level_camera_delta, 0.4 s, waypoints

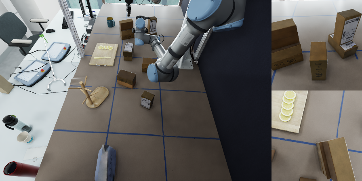R -67 688 1394, -11 99 12, -11 -13 98, 87. L 55 791 1235, 4 71 70, 100 0 -5, 87. Camera 1003, 1 82 57, 100 -1 0

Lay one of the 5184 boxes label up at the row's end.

R511496498500500500501 L500500499500500500501
